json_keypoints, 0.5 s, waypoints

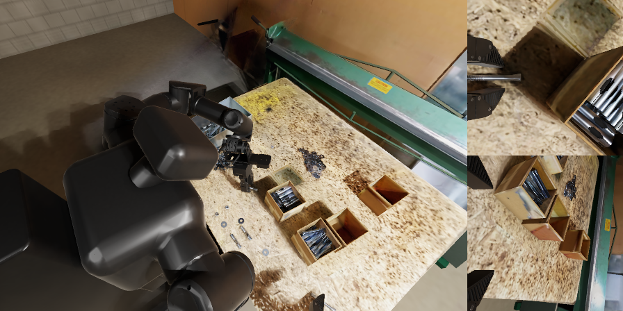R 269 -443 123, 76 32 -57, 39 -92 0, 108. L 328 43 16, 12 -18 -98, -83 -56 0, 32. Camera 14 -276 853, 35 48 -81, 81 -59 0
{"right": {"points": [178.0, -482.0, 191.1, 243.5, -384.5, 122.7, 293.9, -501.9, 122.9]}, "left": {"points": [313.5, 65.2, 132.8, 306.4, 28.7, 15.7, 350.0, 57.8, 15.7]}}

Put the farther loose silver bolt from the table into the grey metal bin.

{"left": {"points": [314.5, 64.7, 132.1, 307.8, 28.7, 14.9, 351.3, 57.7, 15.2]}}
